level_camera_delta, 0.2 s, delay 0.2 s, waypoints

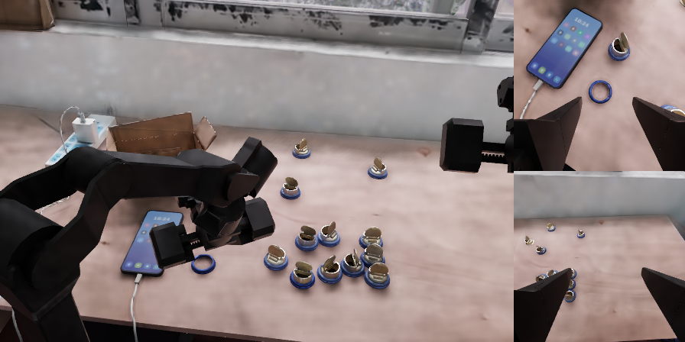R 323 344 497, 14 64 75, 98 -1 -17, 85. L -80 556 546, -20 87 46, 91 0 40, 61. Camera 623, 0 59 81, 100 0 0

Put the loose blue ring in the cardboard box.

R500500500500500500500 L501505489500500500499
